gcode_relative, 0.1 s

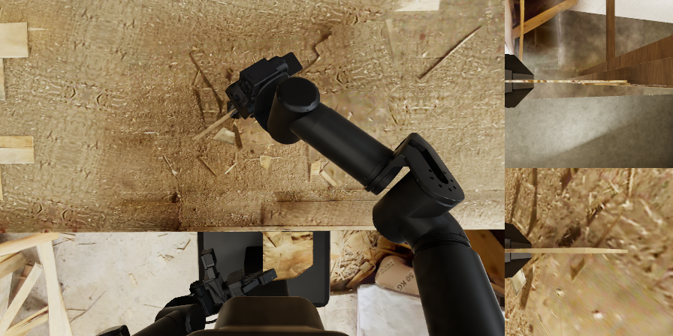R 379 68 41, -24 35 -91, -83 -56 0, 4. L -69 -18 -7, 35 -94 1, -1 0 100, 3. Camera 316 6 865, -10 2 -99, -2 -100 -2

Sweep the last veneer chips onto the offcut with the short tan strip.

T1 G91 G1 X-1.6 Y-0.7 Z-1.5 A0.0 B0.0 C0.0 S14.3
T2 G91 G1 X0.0 Y0.0 Z0.0 A0.0 B0.0 C0.0 S0.0
